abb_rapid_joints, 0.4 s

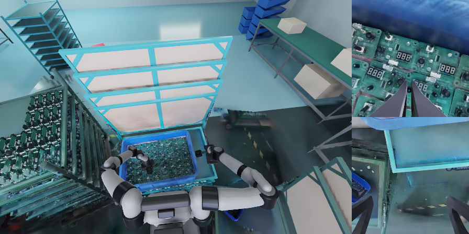R joints -74 91 -82 -130 0 29 -61, 314 -298 212, 3 -2 -100, 100 0 3, 89. L joints -60 39 -88 -71 -6 -52 -64, 290 151 49, -53 -19 -83, -35 94 1, 5. Camera -76 -41 1218, 61 -3 -79, -8 -100 -2
T_ROB_R: MoveAbsJ [-73.6,90.9,-82.2,-129.7,0.2,29.1,-61.3], vmax, fine, tool0;
T_ROB_R: g_MoveTo 89.5;
T_ROB_L: MoveAbsJ [-60.3,38.9,-88.4,-70.8,-6.0,-51.6,-64.4], vmax, fine, tool0;
T_ROB_L: g_MoveTo 4.9;

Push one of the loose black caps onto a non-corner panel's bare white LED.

T_ROB_R: g_MoveTo 89.3;
T_ROB_L: MoveAbsJ [-61.4,35.4,-90.8,-75.3,-7.2,-48.5,-65.4], vmax, fine, tool0;
T_ROB_L: g_MoveTo 0.3;
